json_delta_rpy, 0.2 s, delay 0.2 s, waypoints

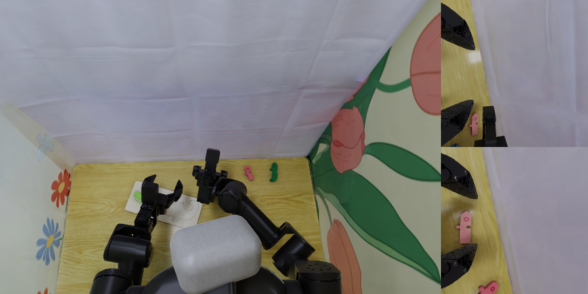R 467 3 49, 55 -7 -83, -20 -98 -6, 80. L 413 168 130, 81 -21 -54, -25 -97 0, 86. Camera 75 -6 1280, 37 -3 -93, -3 -100 1

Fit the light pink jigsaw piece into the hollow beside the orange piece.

{"right": {"position": {"x": 12.8, "y": 4.4, "z": 12.1}, "rotation": {"roll": 2.3, "pitch": -5.1, "yaw": 3.4}}, "left": {"position": {"x": 0.4, "y": -0.1, "z": 0.2}, "rotation": {"roll": 0.0, "pitch": 0.0, "yaw": -0.1}}}
